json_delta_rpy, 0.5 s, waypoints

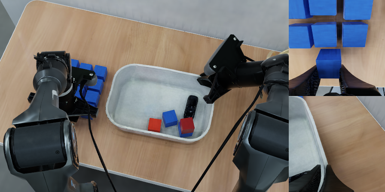R 379 -51 68, 15 66 -73, 94 -33 -11, 10. L 187 252 49, -15 1 -99, 3 -100 -1, 29. Camera -115 -28 959, 41 11 -90, 26 -97 0

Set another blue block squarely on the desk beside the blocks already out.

{"right": {"position": {"x": -1.1, "y": 0.5, "z": -0.2}, "rotation": {"roll": -0.5, "pitch": 0.2, "yaw": 0.2}, "grip": 0.05}, "left": {"position": {"x": 0.9, "y": 4.4, "z": -10.0}, "rotation": {"roll": -1.0, "pitch": 2.9, "yaw": -0.6}, "grip": 0.00}}
